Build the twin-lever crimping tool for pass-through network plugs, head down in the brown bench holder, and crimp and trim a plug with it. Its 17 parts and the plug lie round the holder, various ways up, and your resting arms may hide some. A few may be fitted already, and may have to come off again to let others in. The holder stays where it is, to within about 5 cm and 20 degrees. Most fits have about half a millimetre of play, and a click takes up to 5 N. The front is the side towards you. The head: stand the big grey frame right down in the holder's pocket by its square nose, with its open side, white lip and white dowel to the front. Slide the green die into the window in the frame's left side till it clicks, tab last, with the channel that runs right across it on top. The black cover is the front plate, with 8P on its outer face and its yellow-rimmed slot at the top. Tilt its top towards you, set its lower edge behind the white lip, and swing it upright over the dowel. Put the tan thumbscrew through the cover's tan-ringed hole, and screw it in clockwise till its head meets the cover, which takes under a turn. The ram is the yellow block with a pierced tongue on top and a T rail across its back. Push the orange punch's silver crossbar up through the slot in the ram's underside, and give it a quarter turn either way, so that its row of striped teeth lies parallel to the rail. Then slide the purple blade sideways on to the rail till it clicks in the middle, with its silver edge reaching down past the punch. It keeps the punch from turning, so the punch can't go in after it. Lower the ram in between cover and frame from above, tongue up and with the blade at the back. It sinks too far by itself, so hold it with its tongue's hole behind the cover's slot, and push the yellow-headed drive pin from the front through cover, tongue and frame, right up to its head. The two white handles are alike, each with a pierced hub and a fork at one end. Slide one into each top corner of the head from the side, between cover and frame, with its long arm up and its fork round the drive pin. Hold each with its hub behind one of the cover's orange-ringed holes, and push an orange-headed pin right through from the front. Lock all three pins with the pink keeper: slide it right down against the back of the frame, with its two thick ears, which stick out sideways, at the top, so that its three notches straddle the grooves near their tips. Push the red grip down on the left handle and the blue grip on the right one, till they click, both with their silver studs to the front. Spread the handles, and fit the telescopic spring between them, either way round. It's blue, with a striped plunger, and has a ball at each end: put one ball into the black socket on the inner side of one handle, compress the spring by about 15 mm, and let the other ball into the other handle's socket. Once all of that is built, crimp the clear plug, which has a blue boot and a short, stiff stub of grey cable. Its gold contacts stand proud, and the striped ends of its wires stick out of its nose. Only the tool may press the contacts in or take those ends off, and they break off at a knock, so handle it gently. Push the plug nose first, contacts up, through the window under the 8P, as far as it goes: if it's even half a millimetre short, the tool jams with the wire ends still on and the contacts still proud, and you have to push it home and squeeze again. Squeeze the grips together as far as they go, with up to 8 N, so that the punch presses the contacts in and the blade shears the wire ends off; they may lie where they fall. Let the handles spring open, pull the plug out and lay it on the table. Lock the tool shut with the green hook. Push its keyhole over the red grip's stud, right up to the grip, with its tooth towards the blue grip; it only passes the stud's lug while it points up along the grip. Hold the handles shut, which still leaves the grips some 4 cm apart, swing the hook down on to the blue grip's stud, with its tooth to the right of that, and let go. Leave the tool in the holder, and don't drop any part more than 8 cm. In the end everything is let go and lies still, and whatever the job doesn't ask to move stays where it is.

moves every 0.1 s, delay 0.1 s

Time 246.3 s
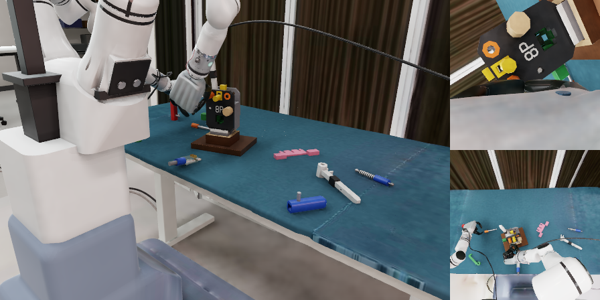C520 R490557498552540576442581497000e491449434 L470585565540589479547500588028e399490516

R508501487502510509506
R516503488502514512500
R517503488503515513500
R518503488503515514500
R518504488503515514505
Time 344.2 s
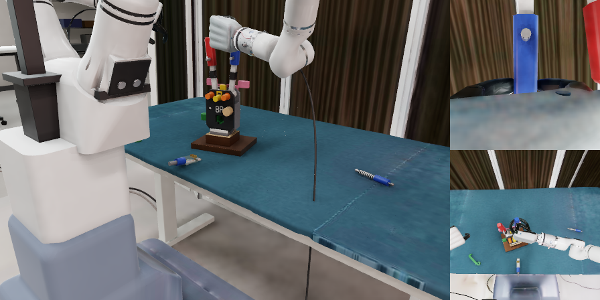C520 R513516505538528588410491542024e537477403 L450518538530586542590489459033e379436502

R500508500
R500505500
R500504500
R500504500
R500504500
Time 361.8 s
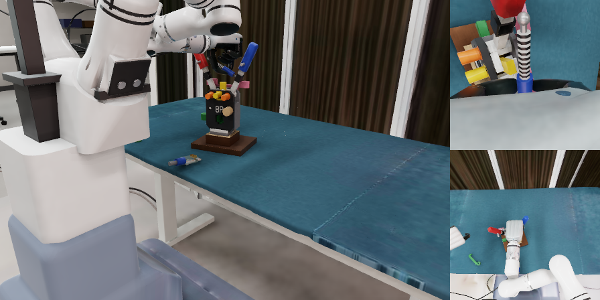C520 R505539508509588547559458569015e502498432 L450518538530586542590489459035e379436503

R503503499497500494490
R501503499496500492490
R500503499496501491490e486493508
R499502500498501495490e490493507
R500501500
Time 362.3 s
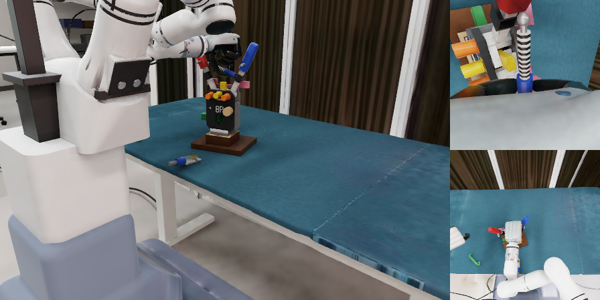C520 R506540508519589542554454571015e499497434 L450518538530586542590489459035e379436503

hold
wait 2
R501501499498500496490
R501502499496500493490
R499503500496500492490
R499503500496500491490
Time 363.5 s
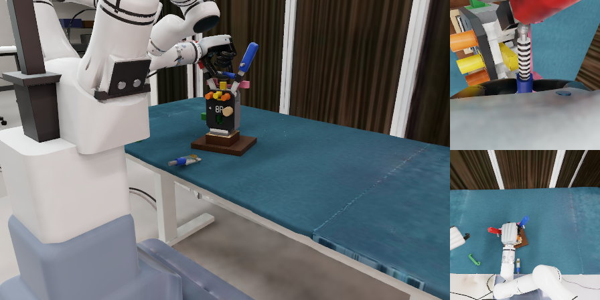C520 R506542508538586534543451576015e490497437 L450518538530586542590489459035e379436503

R500502499496500492490
R500502500496500492490
R499503500496500492490
R499502500498500495490e489499502
Re494497502
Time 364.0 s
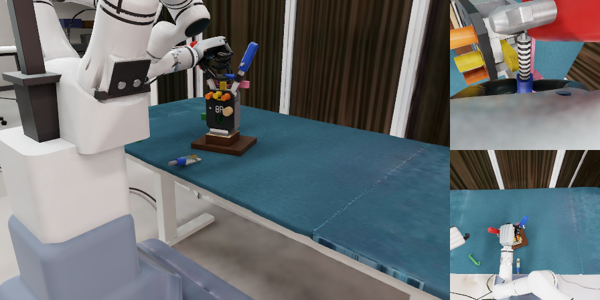C520 R506543508549582529537450579015e485498437 L450518538530586542590489459035e379436503

hold
hold
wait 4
R500501499499500500518
R500501499500500500518
R500501499500500500513
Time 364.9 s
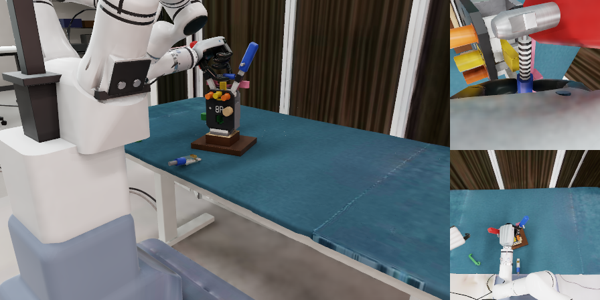C520 R506543508550582528536451579018e484498437 L450518538530586542590489459035e379436503

hold
R500498501
hold
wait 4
R494488497 L499502499495498494500
R487477494 L498504498490495488500
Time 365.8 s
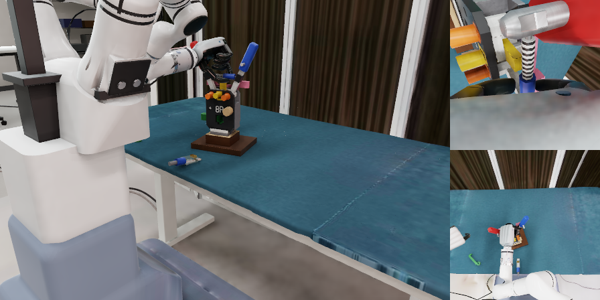C520 R506543507550582528536451579021e484497437 L450518538531585541590487459035e379438503

R490470499506498503500 L497507498488493485500
R497471504510496507500 L498507497488493485500
R508474506512495508500 L498507496488493485500
R514478507513494509500e529482498 L498506496489494485500
R518481507513493509496e531484495 L498507496488494486500
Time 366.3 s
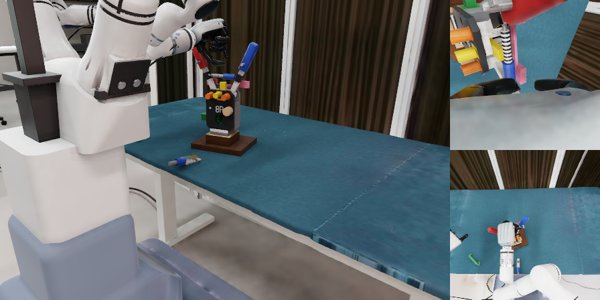C520 R504530509539582543537444574021e491489438 L449520536549582529587458475035e375451510

R518480507513493509500 L498508496487493487500
R517482507513493509500 L499509496486493488500
R516482507513492509500 L499510495485493488500
R516483506513492509500 L499510495484494490500
R517484505513492509500 L499511494483494491500
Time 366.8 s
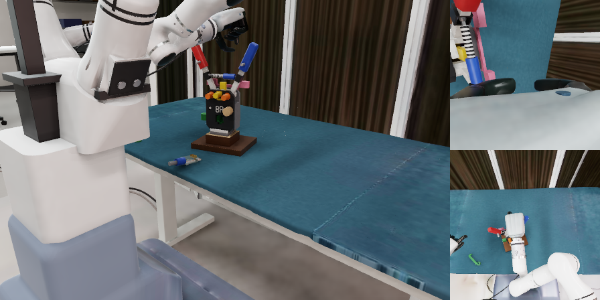C520 R511520513517573567538433564021e507484434 L448525534563576516577436498035e372466513

R516485504512492509495 L500511495484494492500
R516486503512492509495 L500513493483494492500
R515486503512491510500 L501513493482494493500
R515488502511490510500 L501513492482494494500
R516488501510490510500 L502514492482494496500
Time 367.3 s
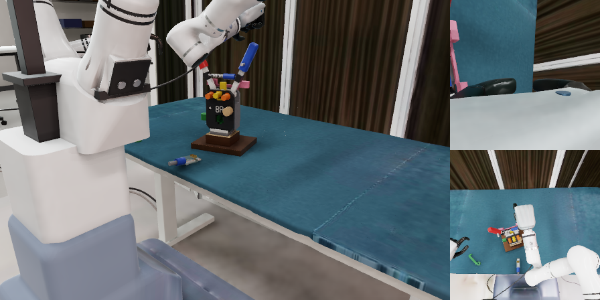C520 R518512515492555583543427553018e520482425 L448531531572569501567430526035e370476513

R515489500510491509500 L503515491481494497500
R515491498510490509494e519504476 L504516491481494499496e495507498
R514494497509489510494e519505475 L505517491481495501500e496504498
R515497495507489510500 L505517491481495502500
R513498494506489510500 L506517490481495502500
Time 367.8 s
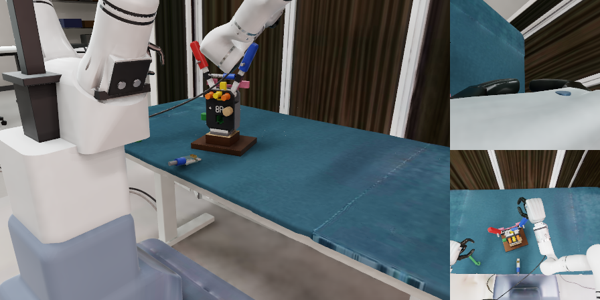C520 R524507515465534587548427548011e530483414 L450539527574566486562443554035e369480512

R513501492505489511500 L508517489482495503500
R512502491505488511500 L510518488482496505500
R512505490504488510500 L512518487482496506500
R510507489503488510500 L512518488483495507500
R509511488501488511491 L513518487483495507500
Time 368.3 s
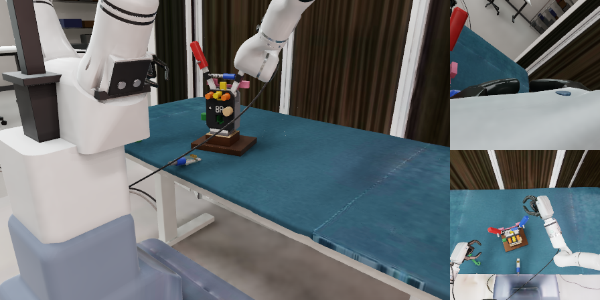C520 R529506510440514579553433552011e535484404 L454549522570565471559469574035e372479514

R508512487500487511491 L513518486483495508500
R508515486498487511500 L514518485484495509500
R507517486498488511500 L516518484484494509500
R506519485497488510500 L517518482485493509500
R504521485496487511500 L517518480485493509500
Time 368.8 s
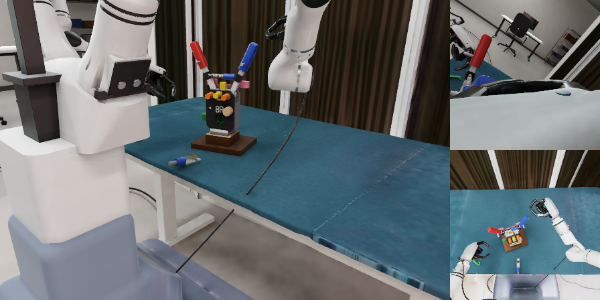C520 R533511503422497562554445564000e537487399 L460560515564566460552501585035e382477516

R500525487493489511500 L517518479485492509500
R496530489490491510500 L517518480486491509500
R490530494488492511500 L517518478487491509500
R487528497488493511500 L516517478488490509500
R490516500493496506500 L515516479489488509500
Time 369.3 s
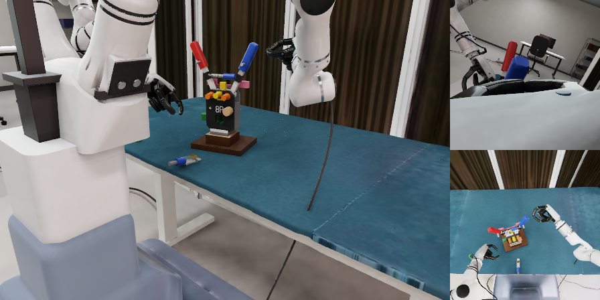C520 R531524497414486549551468580000e537490398 L467570506559566454534531589035e400478517

R496505501 L514514478489488509500
R498500501 L512513478490487508500
L511513478491486508500
L508512477492486508500
L507511477492485507500
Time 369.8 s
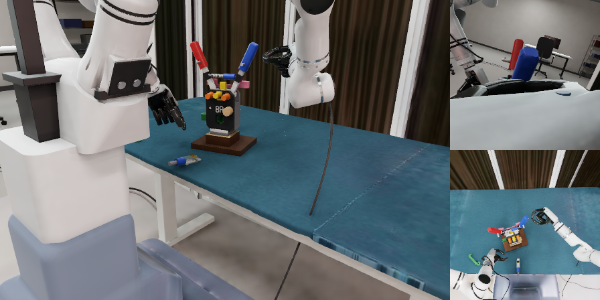C520 R529526497413485547550473583000e536490399 L471577495560567457506550586035e417481512

L505510477493484507500
L503509477493483507500
L501507477493483506500
L499507477494483506500
L498506477495483506500
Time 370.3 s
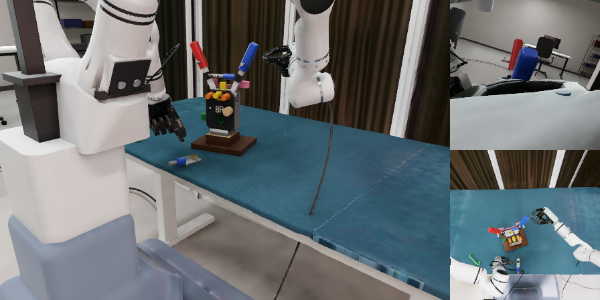C520 R529526497413485547550473582000e536490399 L472582484563570467474560576035e429487505

L497505476495483506500
L496504478496484505500
L495503482497487504500
L495502485497489504500
L498501492498494502500
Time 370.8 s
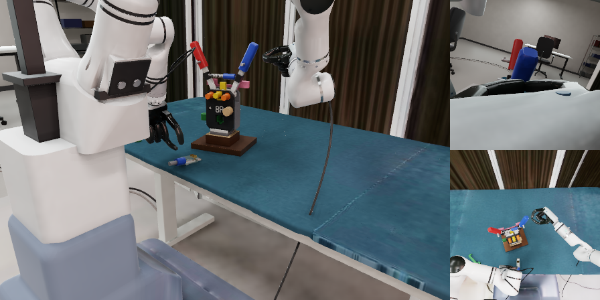C520 R529526497413485547550473582000e536490399 L470584474565573480450561561035e436493498

L499500493499496501500
L497500493499494502500
L497500491499494502500
L497500493499494502500
L497501493499495502500
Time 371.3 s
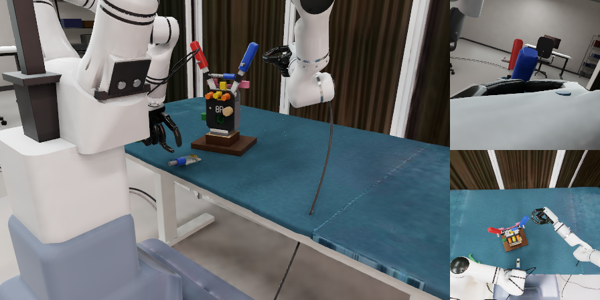C520 R529526497413485547550473582000e536490399 L469584470564575485442561554035e438495495

L497501493499495501500
L498500494499496501500
L499500497
hold
hold
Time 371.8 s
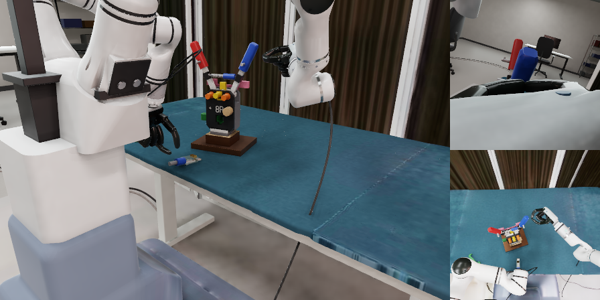C520 R529526497413485547550473582000e536490399 L468584468564576488437560549035e439496494

hold
L501508500500500500494
L502515500500500500494
L501516500
L501512500
L501510500
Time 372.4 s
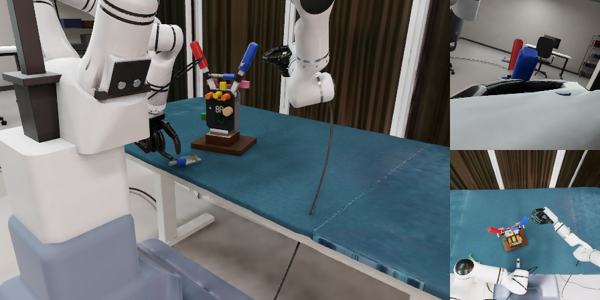C520 R529526497413485547550473582000e536490399 L469589468564576488437560549031e439498493

L502509500
L503508500
L503505500e504495498
L503505500e505494497
L504505501
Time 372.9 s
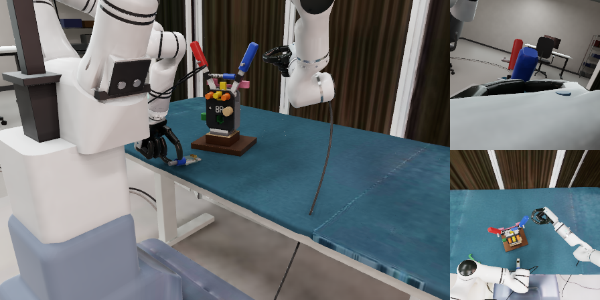C520 R529526497413485547550473582000e536490399 L470592467564576488437560549031e440499491

L503504502
L502503500500500500494
L502503500500500499494
L503503500500501499494
L503502500e503494499
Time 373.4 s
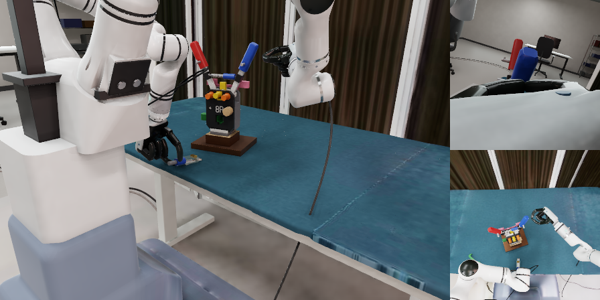C520 R529526497413485547550473582000e536490399 L470594468563577488436559549023e440499490

L503502499500500499494e503494500
L503501499499500499495
L503501499
L503501499
L503501499
